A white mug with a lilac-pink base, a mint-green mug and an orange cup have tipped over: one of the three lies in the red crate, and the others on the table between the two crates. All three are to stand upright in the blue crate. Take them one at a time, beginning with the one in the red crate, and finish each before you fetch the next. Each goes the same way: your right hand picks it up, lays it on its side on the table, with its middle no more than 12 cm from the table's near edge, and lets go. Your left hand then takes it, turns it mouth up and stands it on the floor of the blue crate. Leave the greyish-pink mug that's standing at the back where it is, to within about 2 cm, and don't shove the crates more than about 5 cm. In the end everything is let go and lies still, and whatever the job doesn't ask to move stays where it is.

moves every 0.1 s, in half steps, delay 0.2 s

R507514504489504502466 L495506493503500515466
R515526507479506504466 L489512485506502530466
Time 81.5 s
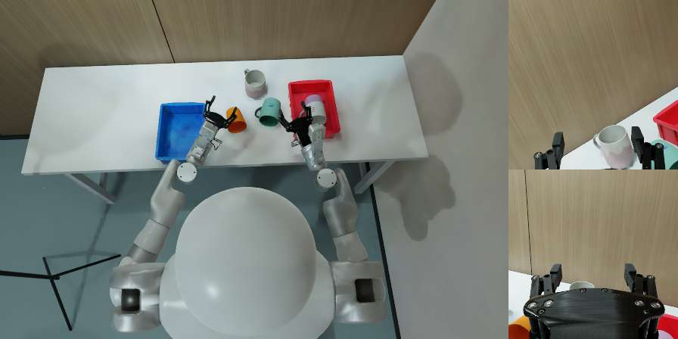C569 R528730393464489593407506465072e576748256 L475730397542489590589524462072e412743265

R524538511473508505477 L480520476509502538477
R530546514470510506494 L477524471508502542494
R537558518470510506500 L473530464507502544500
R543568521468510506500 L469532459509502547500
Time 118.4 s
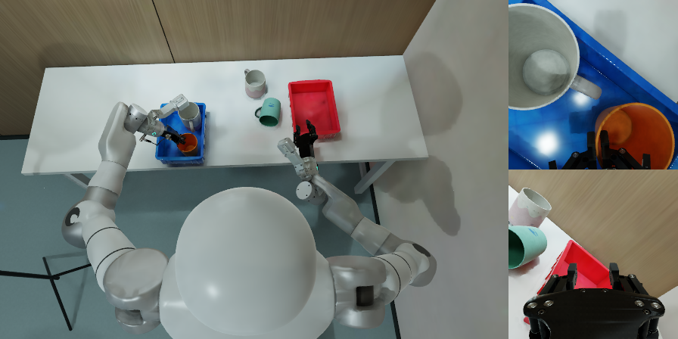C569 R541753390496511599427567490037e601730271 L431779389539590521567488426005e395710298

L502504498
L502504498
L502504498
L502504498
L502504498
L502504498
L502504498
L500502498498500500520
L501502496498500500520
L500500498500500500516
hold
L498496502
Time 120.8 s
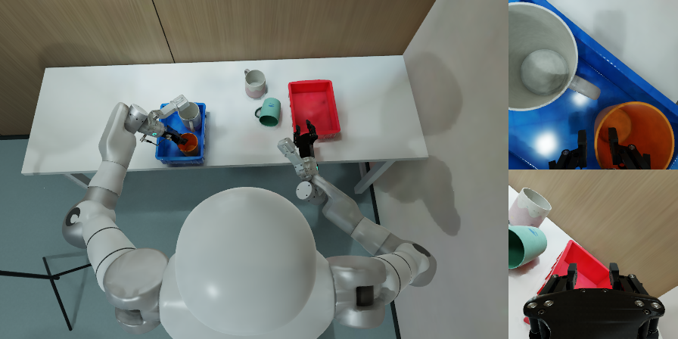C569 R541753390496511599427567490037e601730271 L431779389539589521567488426023e395709297

L494474499
R493506503503500496500 L492470498511506506500
R484512507504502493500 L491468496524510511500
R476520509504502493500 L488466489534512515500
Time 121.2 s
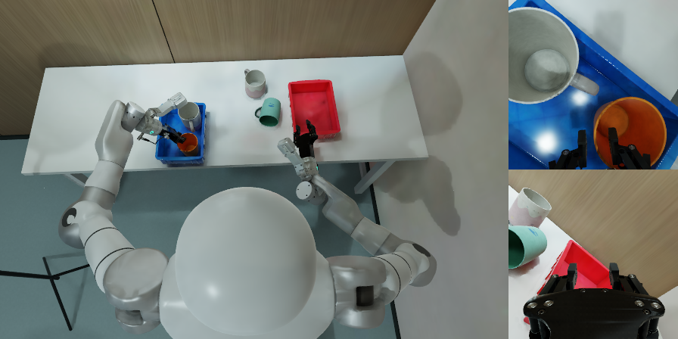C569 R541753390497510599428568491037e600731272 L430774389539589523566491425023e392708295

R469522510504502493500 L487466483536512515500
R465528513504502491500 L488462477540514516500
R460532516506502491500 L485460475541514518500
R453538519506502489500 L484460470543516519515
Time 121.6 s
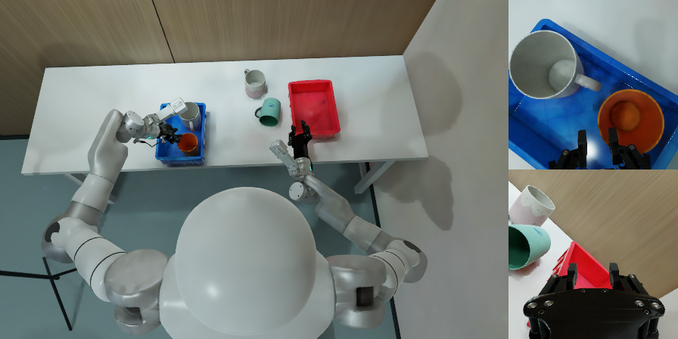C569 R535758392498507600432573494037e594734275 L428765388532584544558519421023e383708283

R447540520506502489500 L485460471545516519515
R447540522506500491500 L482466468545516521510
R449538522506500491500 L484470466545518521500
R454534524506502491500 L484474468547516522500
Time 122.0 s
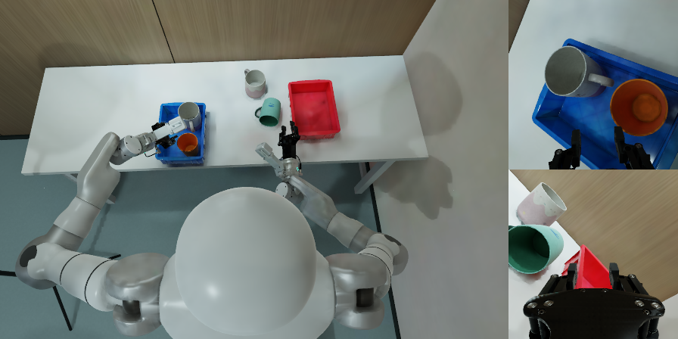C569 R526766396500503600438579498037e583739280 L425755384528569567545553428037e374704267

R456530524506502491500 L484480468547516522500
R467526524506500491500 L488494467543516521500
R473524525506500491500 L486506467543516521500
R483518525506500491500 L493524474541516520500
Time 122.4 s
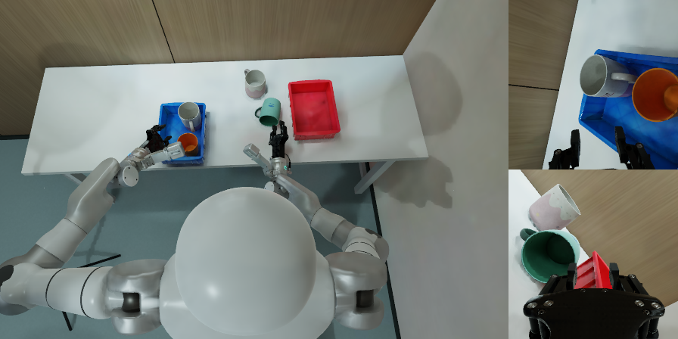C569 R519772400502499600445583502037e572741285 L422748380528545585527581449037e370697256

R487512524505500493500 L495538483539514520500
R496508520503502495500 L498538491538514516500
R497504516 L500534492536514515500
R496500507 L499526496534512515500
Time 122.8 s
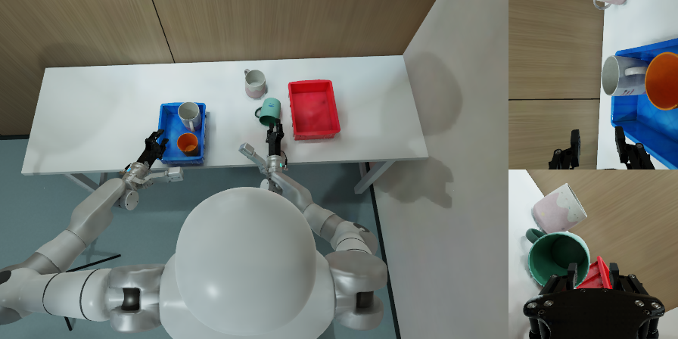C569 R517776405503496600450586505037e565741288 L421750377534520592510596475037e370698253

R495500503 L501524496530510512500
R494500501 L500518498517504505500
R494498501 L500512498
R494498499 L502502498
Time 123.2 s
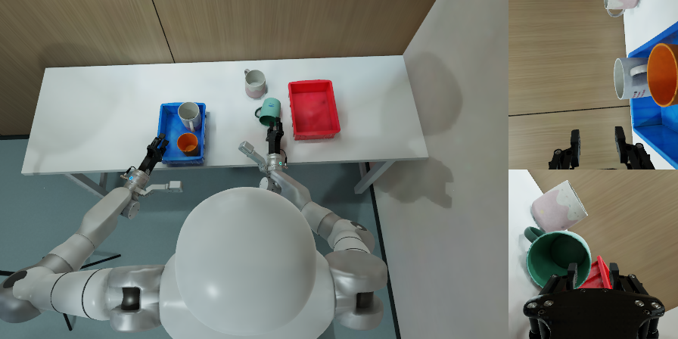C569 R518776406503496600451587505037e564740289 L421754376539504592500600495037e372705253

R494500499 L502504498
R496500499 L502504498
L502504498
hold
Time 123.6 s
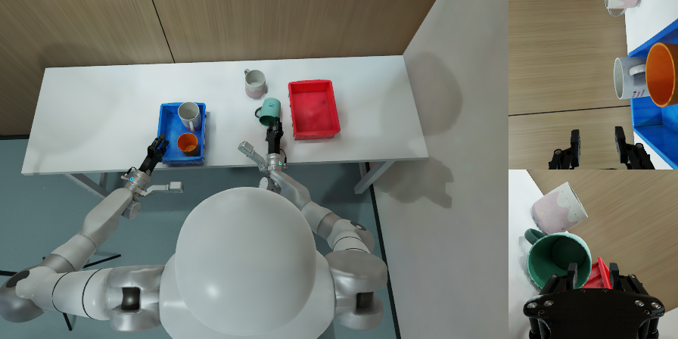C569 R517776406503496600450586505037e563740289 L421754376539504592501600496037e372706254

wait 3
R501502516502498498500
R502506529
R503502525
R500498520
R502498523
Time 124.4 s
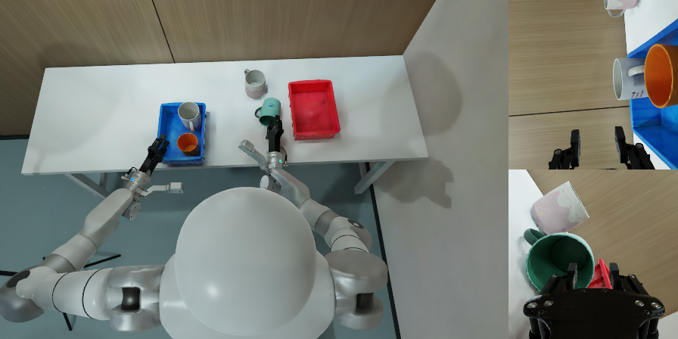C569 R517777410502495600451587506037e561739291 L421754376539504592501600496037e372706254

R501498525
R502498521
R502498513
R502498513500500500482
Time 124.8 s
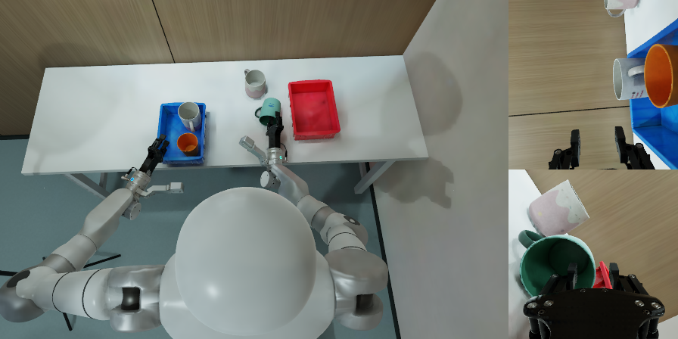C569 R517777414502495600451587506037e558738294 L421754376539504592501600496037e372706254

R501498515500500500482
R501496516500500500488
R500496510
R501498506500500500479
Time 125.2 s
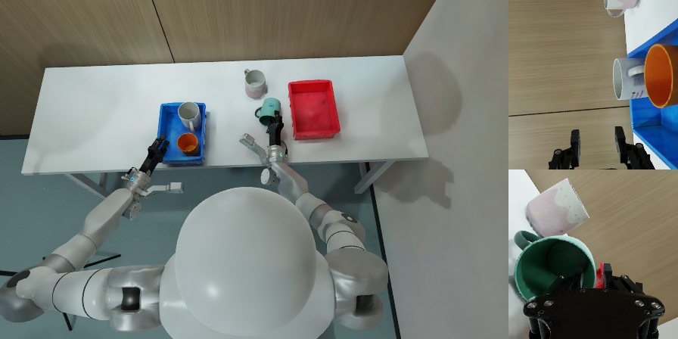C569 R518777416501495600451587505021e556737295 L421754376539504592501600496037e372706254

R501500506500500500479
R501498504500500500489
R500496502500500500494
R500496502500502500494
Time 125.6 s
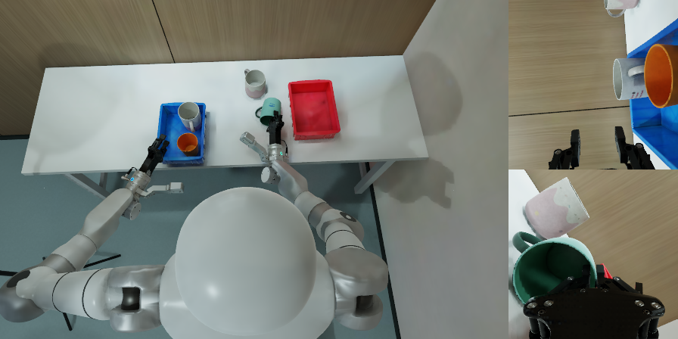C569 R518777417501495600451587505007e555737296 L421754376539504592501600496037e372706254

R502498502500502500494
hold
hold
hold
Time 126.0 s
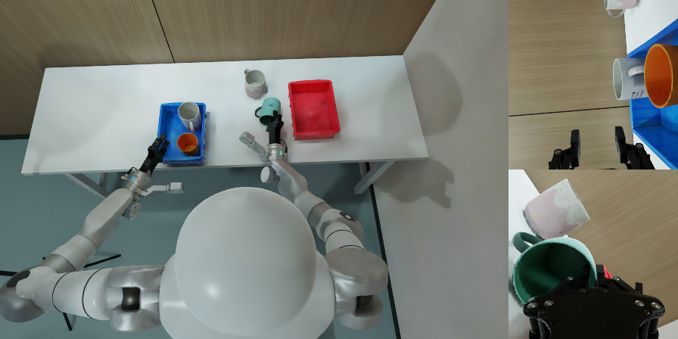C569 R518777417501495600451587505007e556737296 L421754376539504592501600496037e372706254

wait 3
R500484498
R500468498500496500494
R486452487500492500494
R476444475500492500494
R445452450500490502494
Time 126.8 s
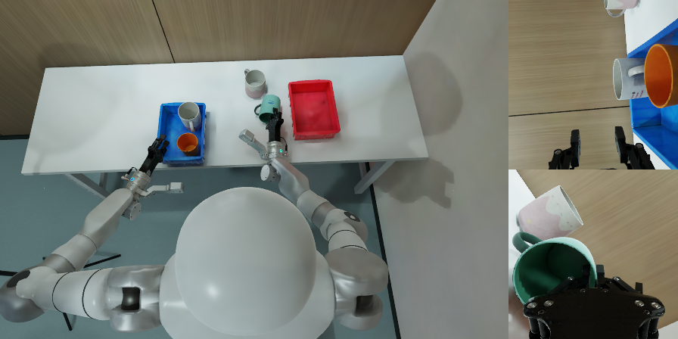C569 R517770417500495600451587505007e560737295 L421754376539504592501600496037e372706254

R426468430500490500494
R411492417500488500494
R409504416500488502494
R410518419498488502494
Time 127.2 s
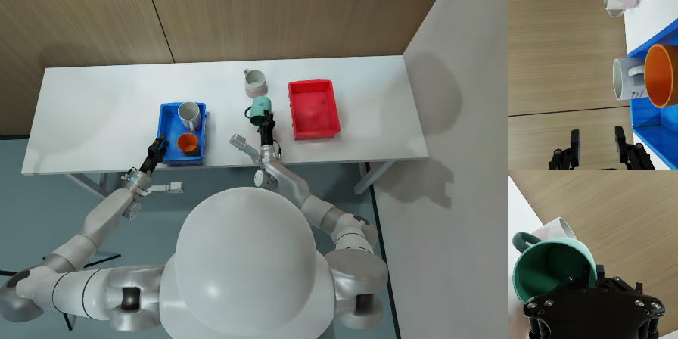C569 R504762405494494600451587502007e565739291 L421754376539504592501600496037e372706254

R412524421498488502494
R431538437498490500494
R445544450498490500494
R467544469498490502494
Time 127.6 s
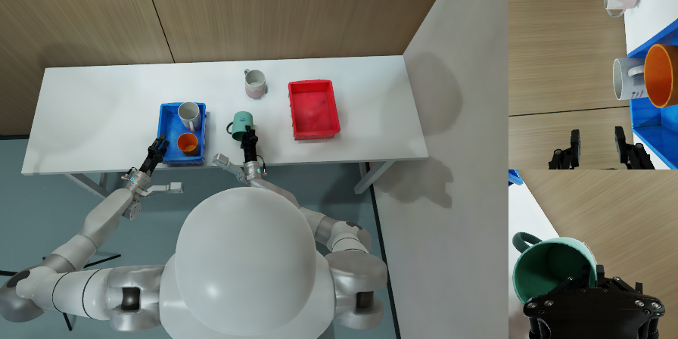C569 R488766391487494599450587498007e561742287 L421754376539504592501600496037e372706254

R479536482500490502494
R491528492500494500494
R495522495
R497514495
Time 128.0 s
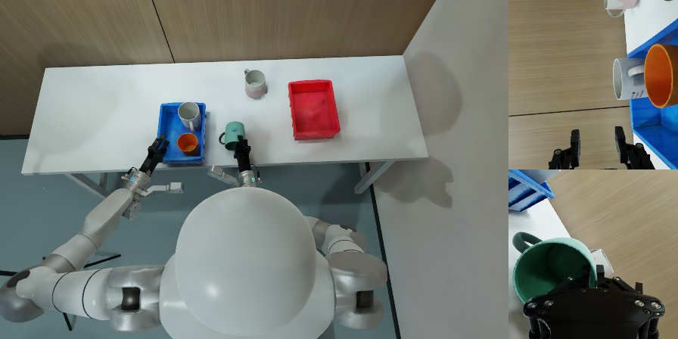C569 R484773387482495598451587495007e558743285 L421754376539504592501600496037e372706254

R497512495
R495508495
R495506495
R495504495
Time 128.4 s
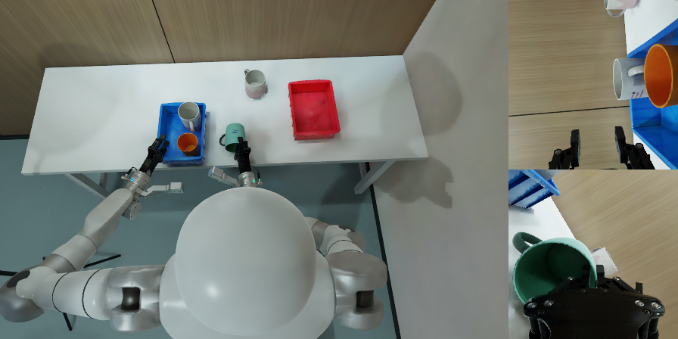C569 R484775387482495598451587495007e557743285 L421754376539504592501600496037e372706254

R496502497
R496502497
R496502497
R496502497
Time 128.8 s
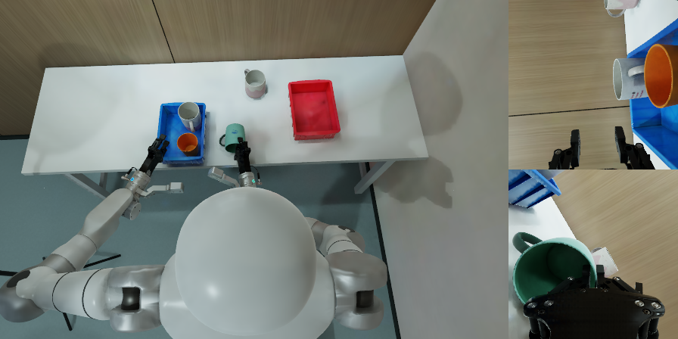C569 R483775387481495598451587495007e557743285 L421754376539504592501600496037e372706254

hold
hold
R500500498500498500526
R501500496500498500526
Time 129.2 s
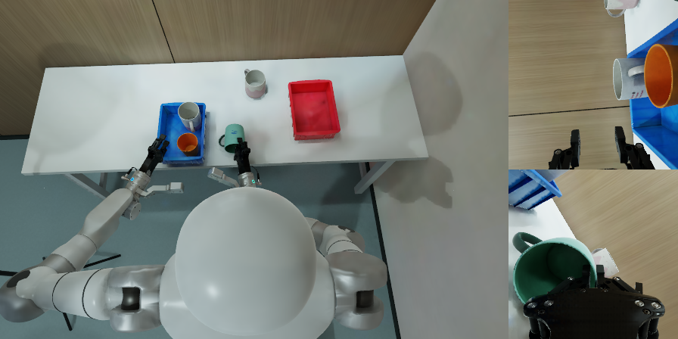C569 R483775387481495598451587495007e557744285 L421754376539504592501600496037e372706254

R502500498500500500521
R500502498500500500506
R502500500
hold
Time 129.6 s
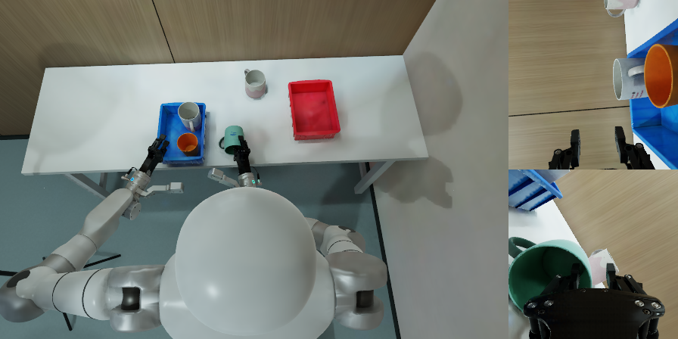C569 R483775386480495598450587494031e558744285 L421754376539504592501600496037e372706254

hold
R504500482
R505500464
R516500442 L517504495
R524494429 L536506493
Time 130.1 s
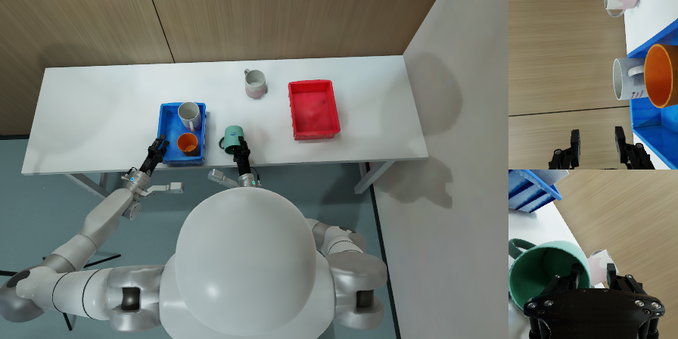C569 R483775383480494598450586495031e561744283 L421754376539504592501600496037e373707254

R552474433 L564510488
R573456441 L578514485
R590442457500502498506 L600518481
R593436464500502500506 L612520480498500498500
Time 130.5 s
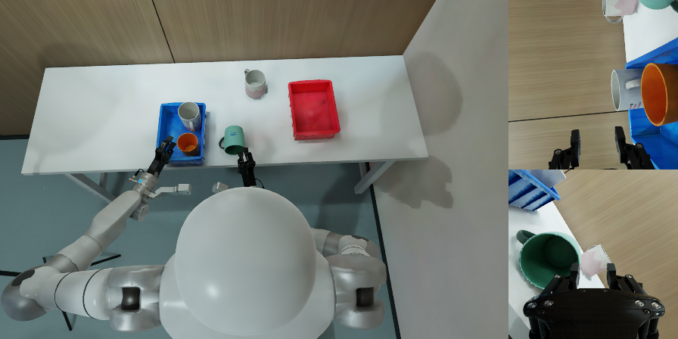C569 R492770370480495598450586494031e573744277 L431756375538504592500600496037e375711254

R596434470 L620520481
R593436474 L620520483
R586442478 L617524487500500498500
R579446481 L616528491
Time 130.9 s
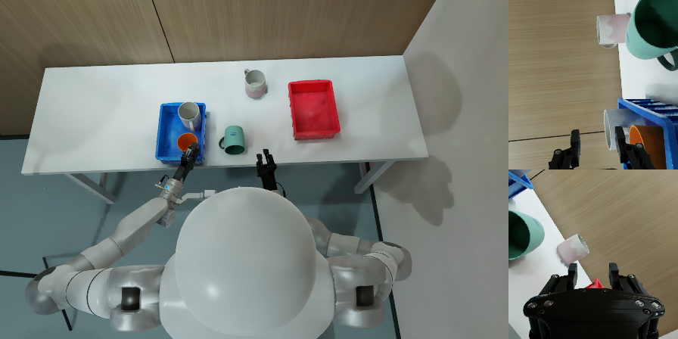C569 R510756363480494598449586495037e593736271 L453761371537504593499600495037e382721257

R565456482 L604534502
R554462486 L589538512500498498500
R539472489 L560540524e561546520
R530478494 L541540531
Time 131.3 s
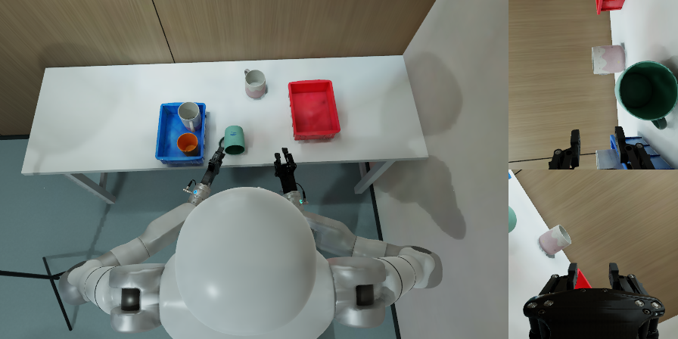C569 R523747360481495598450586495037e605727267 L474768371536504593500600496037e393733261

R515490497 L514530531
R506496499 L507520526
L503510515
L501500506
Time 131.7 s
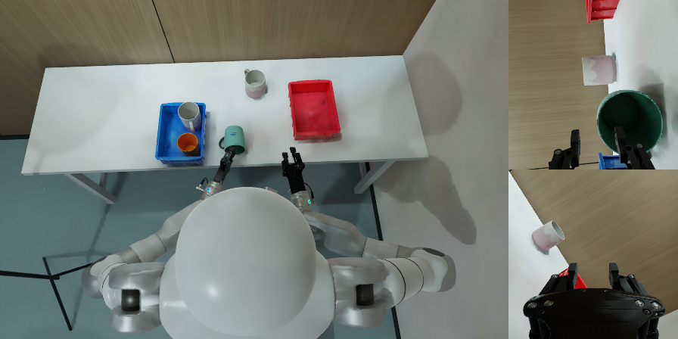C569 R526744359481495598450587495037e609723265 L479775375536504593500600496037e401738264

L500496502
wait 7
L501498516
L504498531
L503498525
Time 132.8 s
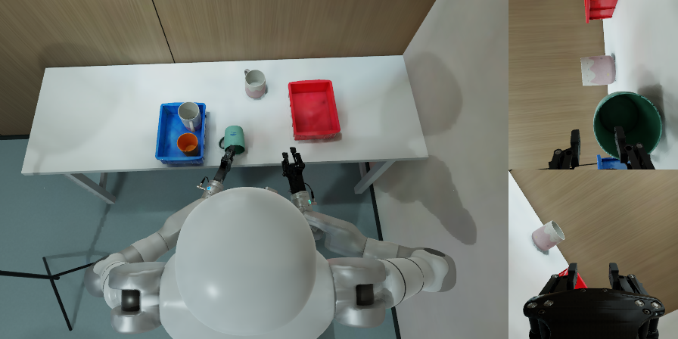C569 R527744359481495598450586495037e609723265 L479775377537504593500600496037e403739266

L504498521
L504502521498500500500
L504500523
L504500519
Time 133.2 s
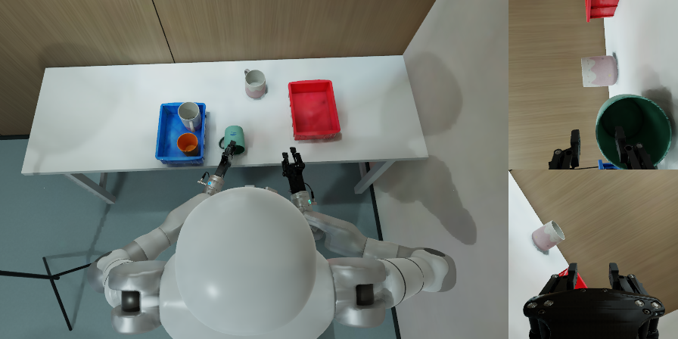C569 R527744359481495598450586495037e609723265 L480775382537504593500600496037e405739268

L504502511
L502502511500500500483
L502502513498500500483
L503500517500500500488
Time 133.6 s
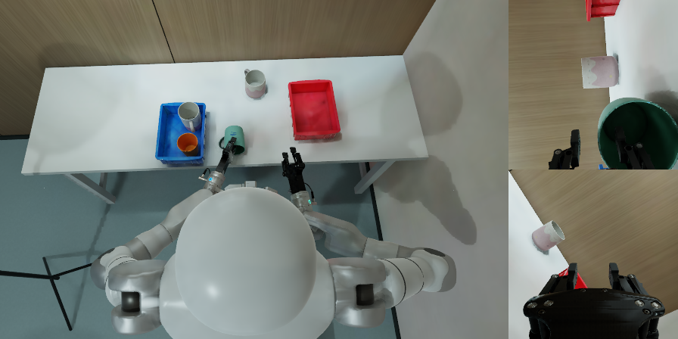C569 R527744359481495598450586495037e609723265 L480775384537504593500600495033e406739270

L504500511
L501500506500500500479
L501500504500500500479
L501500504500500500489
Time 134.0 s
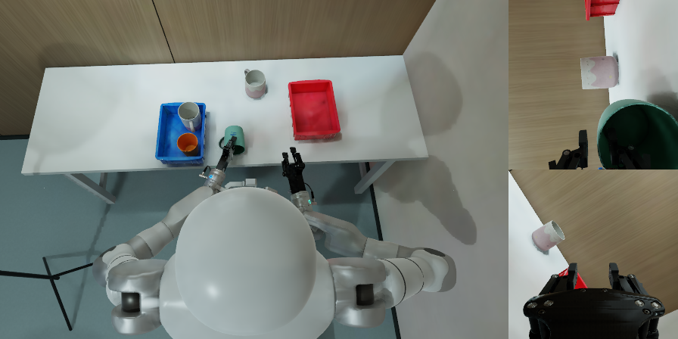C569 R527744359481495598450586495037e609723265 L481775387537504593501600495012e407739272

L502500502500500500495
L502500500500500500495
L502500500500500500495
hold
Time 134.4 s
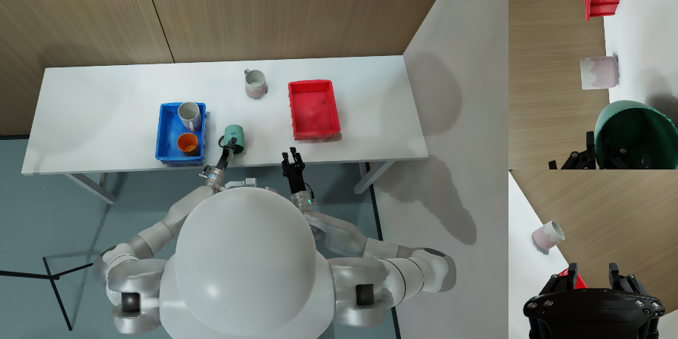C569 R527744359481495598450586495037e609723265 L481775387537504593501600495007e406739272

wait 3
L498484500493496496495
L498468502487492495495
L491440502480490490495
L481428502470486486495
L459408512469484484495
L442400517467484481495
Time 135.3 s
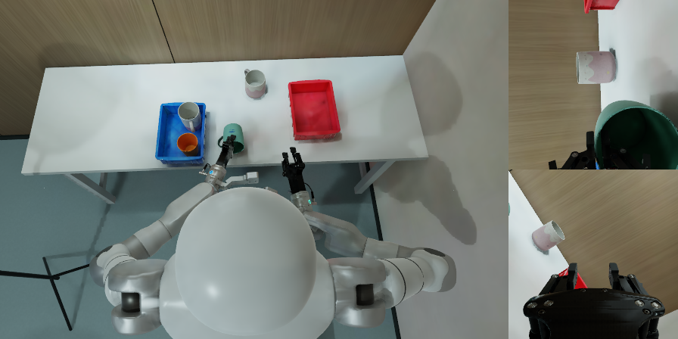C569 R527744359481495598450586495037e609723265 L479767388530519594508597478007e403736272

L420404525467482483495
L413410527465482483495
L404418532463480482495
L400420533465480483495
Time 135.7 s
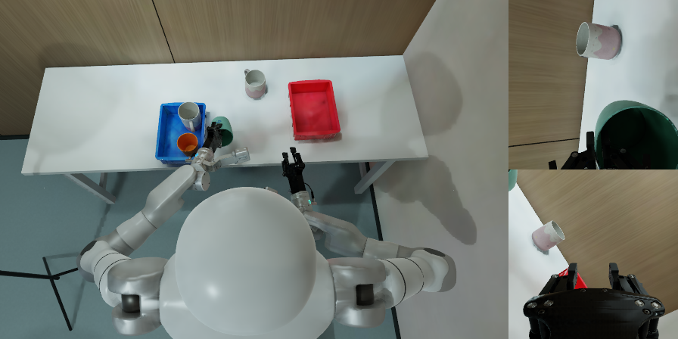C569 R527744359481495598450586495037e609723265 L465752391522542588524585453006e395729276

L393428536463480482495
L389436537461478482495
L382444540463476482495
L382454540463478482495
